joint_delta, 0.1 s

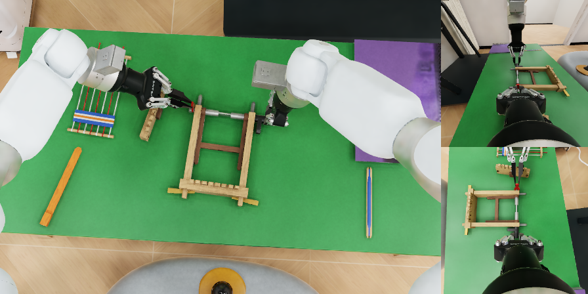R joints 20 75 -101 58 57 -22 -41, 563 -71 276, -1 20 -98, 100 -6 -2, 16. L joints 5 -61 53 -36 -40 -17 69, 573 102 307, -4 -78 -63, -100 5 0, 9. Camera 172 -2 1461, 26 2 -97, 9 -100 0

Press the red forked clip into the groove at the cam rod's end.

R500500500500500500500484 L497499515501487498497491
